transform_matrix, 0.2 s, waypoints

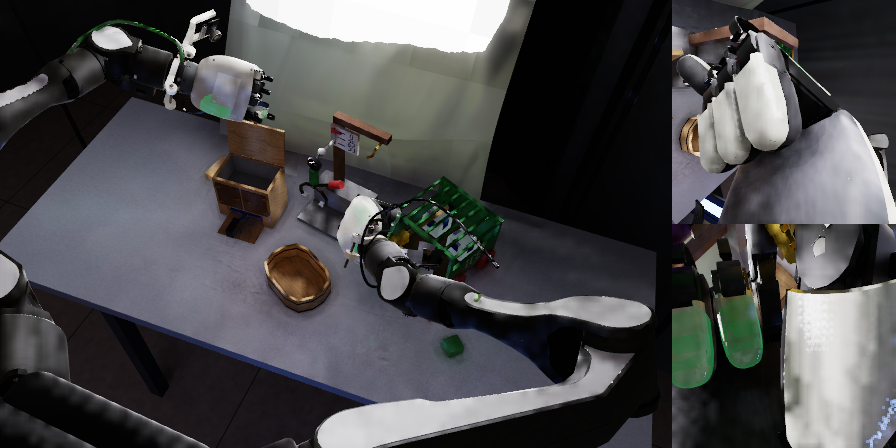R 463 -56 80, 40 -13 -91, -54 -83 -12, 17, tips 31 94 75, 35 54 80, 26 77 6, 42 73 -5, 58 70 -17. L 532 249 237, 42 2 -91, 6 -100 1, 39, tips 18 -101 73, 21 -41 88, 10 -74 11, 26 -74 1, 43 -74 -10. Camera -126 -221 880, 57 27 -77, 41 -91 0
right matrix: 0.740 -0.544 0.395 0.463 -0.541 -0.831 -0.132 -0.056 0.400 -0.116 -0.909 0.080; gripper: 0.017; thumb: 0.031 0.094 0.075; index: 0.035 0.054 0.080; middle: 0.026 0.077 0.006; ring: 0.042 0.073 -0.005; little: 0.058 0.070 -0.017
left matrix: 0.904 0.063 0.423 0.532 0.060 -0.998 0.019 0.249 0.423 0.008 -0.906 0.237; gripper: 0.039; thumb: 0.018 -0.101 0.073; index: 0.021 -0.041 0.088; middle: 0.010 -0.074 0.011; ring: 0.026 -0.074 0.001; little: 0.043 -0.074 -0.010

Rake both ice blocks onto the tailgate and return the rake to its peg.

right matrix: 0.740 -0.544 0.394 0.452 -0.537 -0.832 -0.140 -0.050 0.404 -0.108 -0.908 0.077; gripper: 0.000
left matrix: 0.906 0.057 0.418 0.532 0.050 -0.998 0.027 0.249 0.419 -0.003 -0.908 0.237; gripper: 0.045; thumb: 0.018 -0.100 0.073; index: 0.021 -0.042 0.087
